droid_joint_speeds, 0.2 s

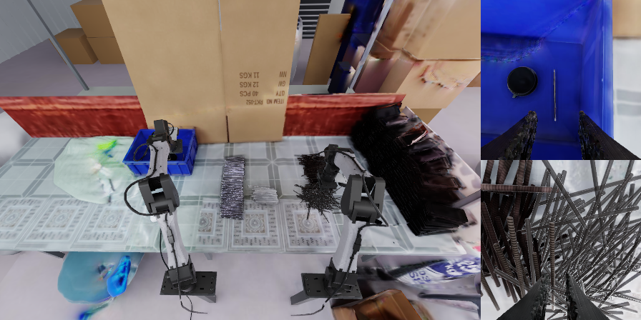R joints -8 123 101 -69 0 82, 405 -327 52, -2 0 -100, -100 0 2, 18. L joints 15 132 129 -49 6 9, 578 415 160, 61 5 -79, 7 -100 -1, 39. Camera -113 57 877, 65 2 -76, 2 -100 -2

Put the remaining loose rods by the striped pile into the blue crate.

[-0.07, -0.12, -0.08, 0.00, 0.00, -0.06, 0.80, -0.08, -0.33, -0.43, -0.12, 0.04, 0.36, 0.58]
